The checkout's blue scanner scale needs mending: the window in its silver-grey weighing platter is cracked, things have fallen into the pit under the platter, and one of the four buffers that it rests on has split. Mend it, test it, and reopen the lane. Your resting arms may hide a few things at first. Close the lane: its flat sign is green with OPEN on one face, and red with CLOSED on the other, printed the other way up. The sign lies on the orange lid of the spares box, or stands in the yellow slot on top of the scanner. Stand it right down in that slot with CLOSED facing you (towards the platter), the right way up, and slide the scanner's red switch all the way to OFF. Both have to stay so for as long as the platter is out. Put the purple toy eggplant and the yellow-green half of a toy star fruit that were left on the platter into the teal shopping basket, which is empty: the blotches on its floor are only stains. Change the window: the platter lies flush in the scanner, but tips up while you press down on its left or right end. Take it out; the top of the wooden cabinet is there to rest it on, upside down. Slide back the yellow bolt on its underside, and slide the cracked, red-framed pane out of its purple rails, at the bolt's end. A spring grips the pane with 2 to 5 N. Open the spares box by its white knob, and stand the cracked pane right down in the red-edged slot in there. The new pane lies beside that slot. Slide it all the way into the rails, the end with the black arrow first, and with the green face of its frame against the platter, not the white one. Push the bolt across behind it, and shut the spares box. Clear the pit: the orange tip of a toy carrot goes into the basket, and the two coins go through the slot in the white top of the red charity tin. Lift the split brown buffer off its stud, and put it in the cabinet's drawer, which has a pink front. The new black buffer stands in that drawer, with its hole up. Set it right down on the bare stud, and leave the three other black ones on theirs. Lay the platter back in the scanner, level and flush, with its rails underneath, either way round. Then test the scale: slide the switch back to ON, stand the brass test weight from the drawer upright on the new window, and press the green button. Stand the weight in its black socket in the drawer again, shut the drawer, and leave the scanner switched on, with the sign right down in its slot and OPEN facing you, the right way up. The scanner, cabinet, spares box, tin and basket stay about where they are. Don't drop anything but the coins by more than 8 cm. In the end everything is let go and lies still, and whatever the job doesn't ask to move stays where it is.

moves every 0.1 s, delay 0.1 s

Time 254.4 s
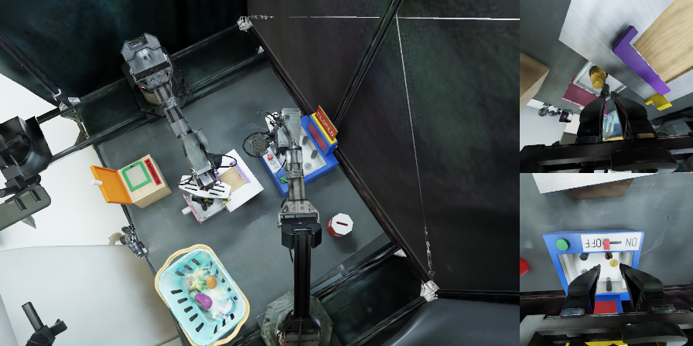C573 R516774354491600495451500587034 L456783310494598482597502477009

L501488494498500498526
L501490494498500499516
L500490494
L500489494
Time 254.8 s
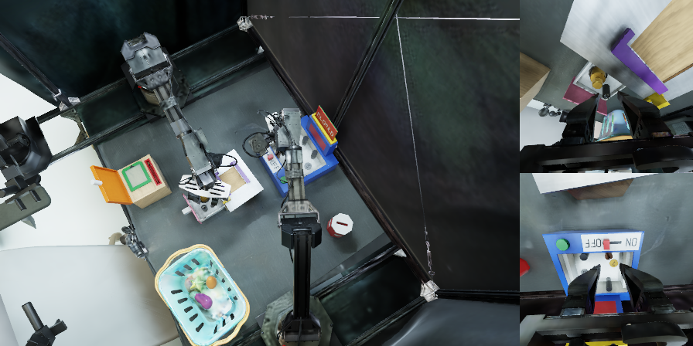C573 R516774354491600495451500587034 L456782310495598483597501477035

L500492495
L499495497
L498498498
hold
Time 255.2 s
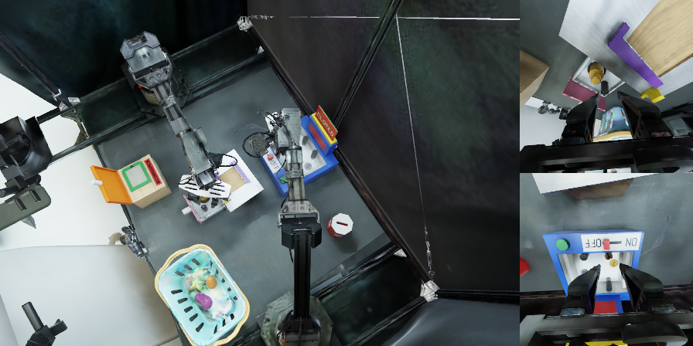C573 R516774354491600495451500587034 L457781309495598481597500477035

hold
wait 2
L497501499500500500495
L495501498500501500495
L493502498
